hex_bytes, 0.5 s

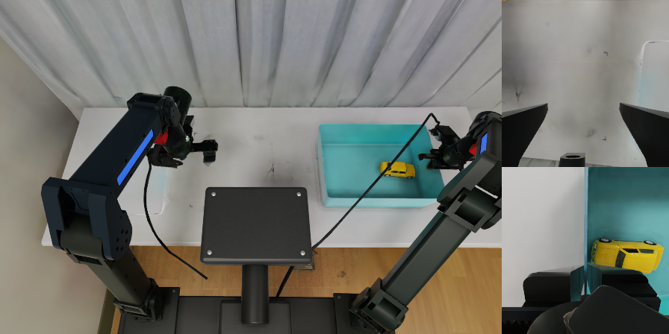R 532 803 391, -11 99 12, -99 -11 1, 2. L -167 684 342, 10 100 0, -100 10 0, 84. Camera 875, -1 90 44, 100 1 0

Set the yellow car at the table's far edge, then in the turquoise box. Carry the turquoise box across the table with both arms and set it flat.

8077F18077F480480E779800800800800800800001
